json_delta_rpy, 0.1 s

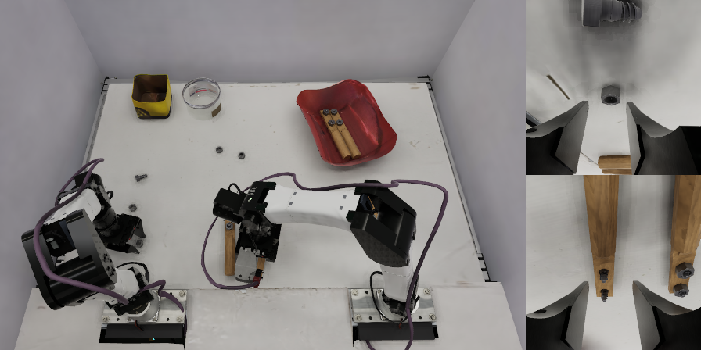R 173 17 66, -5 1 -100, 19 98 0, 47. L 162 354 26, -1 0 -100, 98 -22 -1, 42. Camera -164 18 978, 49 0 -87, -1 -100 0

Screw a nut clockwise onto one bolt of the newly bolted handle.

{"right": {"position": {"x": -11.6, "y": 2.6, "z": -1.0}, "rotation": {"roll": -0.7, "pitch": -2.3, "yaw": 0.1}, "grip": 0.52}, "left": {"position": {"x": -0.3, "y": -0.3, "z": -2.1}, "rotation": {"roll": -0.2, "pitch": 0.1, "yaw": 0.0}, "grip": 0.47}}
